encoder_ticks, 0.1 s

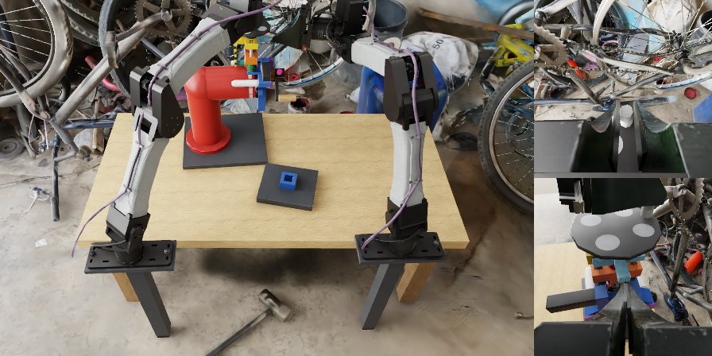R joints 15 113 95 19 -64 0, 468 -46 769, 20 98 1, 98 -20 0, 0. L joints -41 124 137 -27 -44 -9, 513 38 832, 98 7 -17, 7 -100 -1, 14. Camera -578 26 1402, 66 -3 -75, -4 -100 0
2220,3338,3128,2262,1325,2052,0,1580,3459,3604,1745,1543,1942,14

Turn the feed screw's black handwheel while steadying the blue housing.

2230,3339,3129,2261,1332,2056,0,1580,3461,3602,1756,1549,1937,0
